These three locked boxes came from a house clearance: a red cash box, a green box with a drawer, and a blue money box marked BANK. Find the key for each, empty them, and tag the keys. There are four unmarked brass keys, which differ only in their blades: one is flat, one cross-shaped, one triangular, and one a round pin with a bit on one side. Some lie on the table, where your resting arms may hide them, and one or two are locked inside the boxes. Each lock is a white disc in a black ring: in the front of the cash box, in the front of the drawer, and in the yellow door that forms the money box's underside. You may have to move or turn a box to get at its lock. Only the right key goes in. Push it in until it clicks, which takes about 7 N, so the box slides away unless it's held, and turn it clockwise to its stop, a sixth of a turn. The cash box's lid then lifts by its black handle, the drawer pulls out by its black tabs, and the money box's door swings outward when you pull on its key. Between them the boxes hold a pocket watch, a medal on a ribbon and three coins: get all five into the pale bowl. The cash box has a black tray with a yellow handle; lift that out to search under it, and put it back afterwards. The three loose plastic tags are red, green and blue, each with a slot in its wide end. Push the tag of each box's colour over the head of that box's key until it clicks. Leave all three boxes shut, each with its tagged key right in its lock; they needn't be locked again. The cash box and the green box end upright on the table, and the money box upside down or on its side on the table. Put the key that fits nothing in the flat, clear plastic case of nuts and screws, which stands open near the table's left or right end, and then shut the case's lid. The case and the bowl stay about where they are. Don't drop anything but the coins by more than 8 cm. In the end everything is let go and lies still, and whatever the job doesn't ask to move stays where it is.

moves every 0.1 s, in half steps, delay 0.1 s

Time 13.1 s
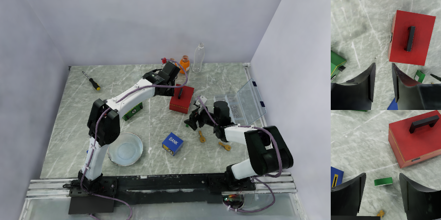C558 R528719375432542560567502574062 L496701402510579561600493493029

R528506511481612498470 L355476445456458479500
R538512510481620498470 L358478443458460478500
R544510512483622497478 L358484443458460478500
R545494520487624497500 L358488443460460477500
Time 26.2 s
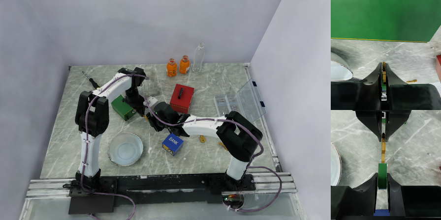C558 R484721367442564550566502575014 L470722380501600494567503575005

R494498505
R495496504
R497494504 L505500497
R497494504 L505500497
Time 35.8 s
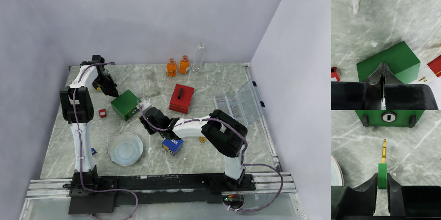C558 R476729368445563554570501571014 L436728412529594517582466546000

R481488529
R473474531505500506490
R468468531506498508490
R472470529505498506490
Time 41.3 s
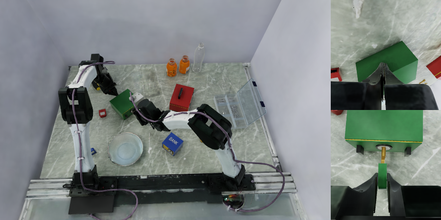C558 R465729381442559557570501571014 L434726414527594521582466546000

R511498495 L510512488491502495500
R511498495 L510512488491502495500
R511498495 L510512488491502495500
R511498495 L508512489491502495500
R509498496 L509512491492502497500
R508500498 L505510493495500498500
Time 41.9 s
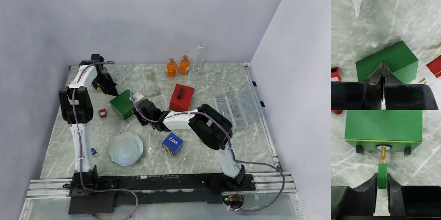C558 R466728380442559557570501571014 L435727413528594519582466546000

R505500497 L506506495
R504502498 L505502496
L503502496
L503502496
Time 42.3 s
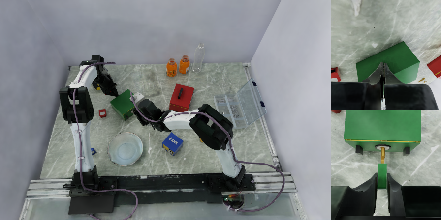C558 R466728380443559557571500571014 L435727413529594518582466547000

L504502498
L504502498
hold
hold
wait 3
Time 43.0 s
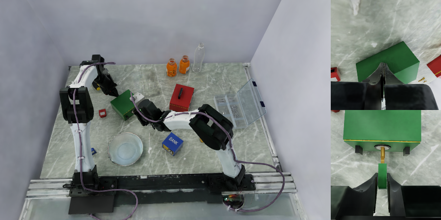C558 R467729380443560557571500571014 L435727413529594518582466546000

hold
R498500501490500512490
R498500501481500520490
R496500502465498537490
R495500503452498552490
R492498502442498564490
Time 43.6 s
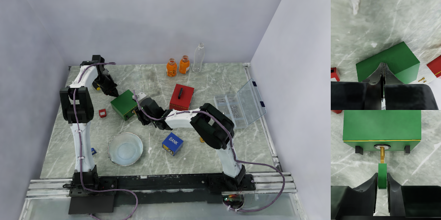C558 R467729380437560550570516570014 L436728413529594517582466547000

R491496500439498570490
R488498499435498572490
R485500496436496574490 L496498502
R476500492439494575490 L493498504
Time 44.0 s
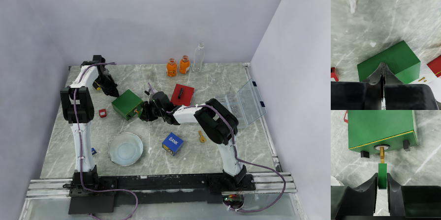C558 R469728381424553537564550559014 L436728412529594517582467546000

R474498493442494573490 L493498504
R477496494449496565490 L493498504
R479496495457496557490 L494498501
R484496495467496545490 L497498499
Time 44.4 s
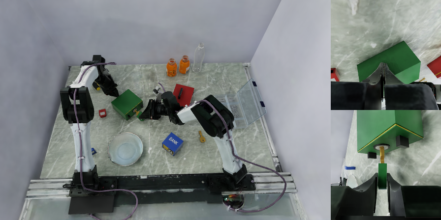C558 R468728381410535524542583537014 L436728413528594518582467546000

R487496495474496537490
R489498496484496526490
R493500499491498518490
R496502500497498513490
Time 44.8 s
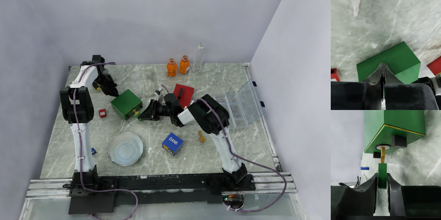C558 R467728380406527521532591527014 L435728413528594518582467547000

R496502500501498511490
R496504502502498508490
R496504502502498508490
R496502502502498508490
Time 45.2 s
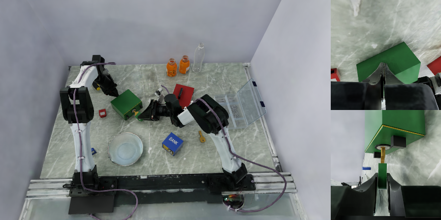C558 R466728380405525520530592527014 L435728413528594518582467547000

hold
hold
hold
hold
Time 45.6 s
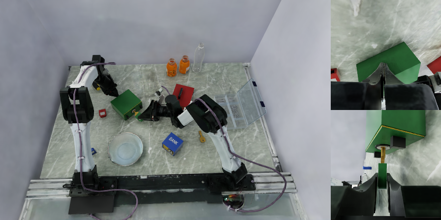C558 R466728380405522520527592528014 L435728413528594518582467547000

hold
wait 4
R499500503500500500519 L496474502
R499500503500500500519 L492452506
R512498488502500499518 L489430510
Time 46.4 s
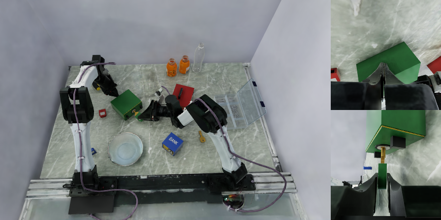C558 R466727381404520520526593528030 L436726411529595515582468548000

R529508468 L484424526
R540514454497498490500 L481448525503492501540
R545508447498498487500 L479476521497482504540
R536480460509496478500 L487500511487462504533
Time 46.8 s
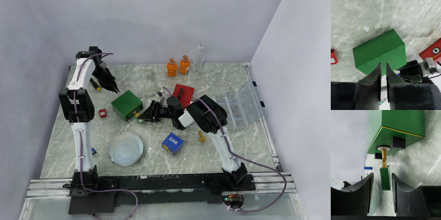C558 R469729377405522521527593526032 L437713411531594513581466549038

R527460473520494468500 L494508510481442503500
R521454483533492448500 L497510513478422504500
R522466485537490430500 L496510511474410506500
R518488500540488418500 L500500509473406509500
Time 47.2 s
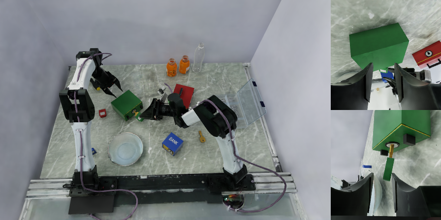C558 R471720378408529525537586535032 L438715407532595504566475571040

R512498514545484411500 L500482513477404511500
R517512525545486406500 L497472517483410515500
R528526526544486400500 L494472519485416514500
R541546515538488396494 L487488520492428515500
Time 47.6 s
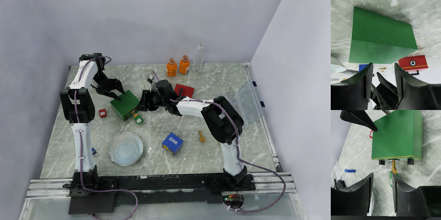C558 R465710387421549536560555558032 L443715403531595494528496596040

R548564512534490396494 L484504521495440513500
R555588507523490402495 L480518528503458514500
R558598500515492408500 L476522543513474514500
R553604499508492425500 L476514552520484514500
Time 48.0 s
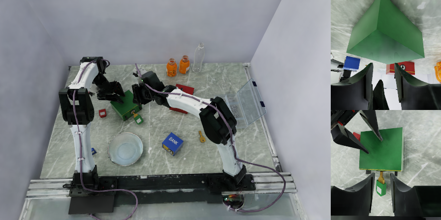C558 R464709394439564547572520566027 L444717399531595489507510599040

R541600498502492441500 L476508550522490514500
R532592493497492457500 L476512547524492513500
R525584488494492465500 L476520545522494514500
R523566480491492473500 L476524543522496514500
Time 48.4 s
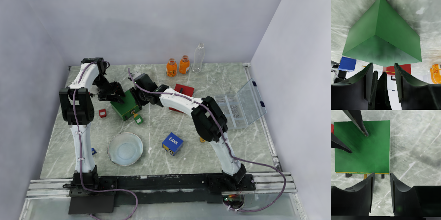C558 R466718398450571550575505566027 L444720399531595489504510599040

R523546475493492477500 L476520547524496513500
R523534473492492479500 L475520548524496513500
R523536471492492479500 L474524546522496514500
R521536470490490480500 L474524546522496514500
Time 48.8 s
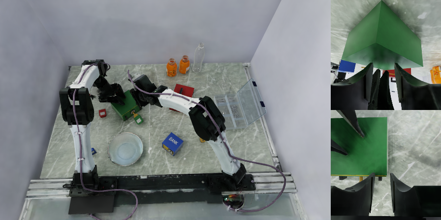C558 R466720399452571551575504566027 L444721400531595490504509600040

R521536470490490480500 L474524546522496514500
R520534472491492482500 L473522545520496514500
R521534474490494485500 L472522543520496514500
R515526481492496488500 L472522543519496515500
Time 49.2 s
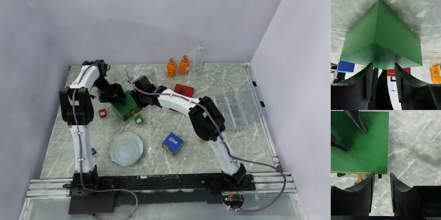C558 R467722396454574548573501568027 L445721400532594491504508600040

R512518488494498492500 L472522543519496515500
R508512494 L472522543519496515500
R504506498 L475520539516498514500
L476520537516498514500
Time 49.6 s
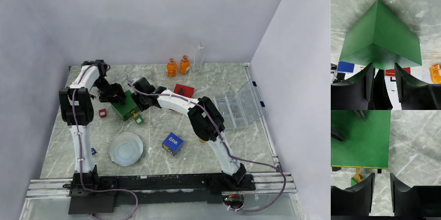C558 R469724395457578546572500569027 L445721401532595493504506600040

R498496501 L480520532513498514500
R498496501 L481520529511498513500
R498496501 L481520525511500513500
R498496501 L482518522508500512500
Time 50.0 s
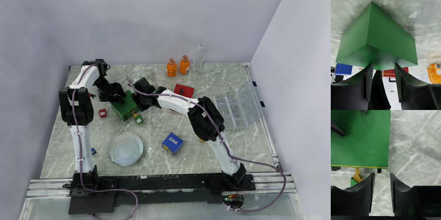C558 R469724395457578546572500569027 L444721402531595496503503600040

R498496501 L483518520505500511500
R498496501 L483518515505500511500
R498496501 L483518515505500511500
R498498501 L483518515505500511500
L483518515505500511500
L483518515505500511500
L485518514505500511500
L485518514505500511500
L485518514505500511500
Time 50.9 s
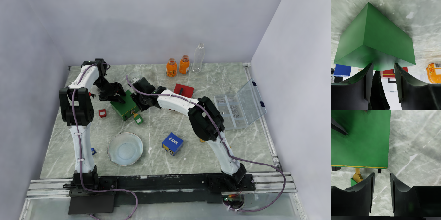C558 R469724395456577546572500569027 L444722403530595497503502600040

L484518512503500510500
L484518512503500510500
L484518512503500510500
L484518512503500510500
L486518512503500510500
L486518512503500510500
L486518512503500510500
L486518512503500510500
R491506500501504502500 L486518512503500510500
R482514500501508502500 L486518512503500510500
R478518504501508502500 L486518512503500510500
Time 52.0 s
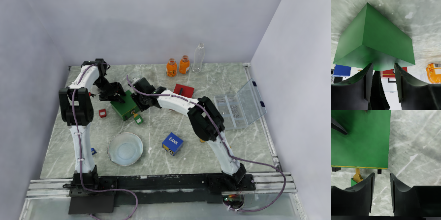C558 R468724395456577546573500569027 L444722403530595497503502600040

R475522508500508500500 L486518512503500510500
R481520512 L484518512503500510500
R486508516 L486518512503500510500
R492496515 L486518512503500510500
